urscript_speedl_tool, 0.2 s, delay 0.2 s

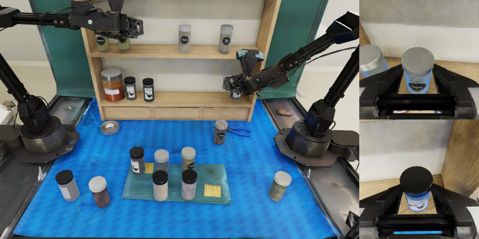R 243 432 836, 5 44 90, 100 2 -7, 41. L -193 231 830, -11 35 93, 99 1 11, 41. Camera 603, 1 59 81, 100 -2 0

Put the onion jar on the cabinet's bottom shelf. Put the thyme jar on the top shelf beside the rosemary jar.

speedl(in_tool([-0.021, 0.002, 0.013, 0.00, 0.00, 0.00]), a=5) # right
rq_move(130) # right
speedl(in_tool([-0.025, 0.000, 0.011, 0.00, 0.00, 0.00]), a=5) # left
rq_move(128) # left
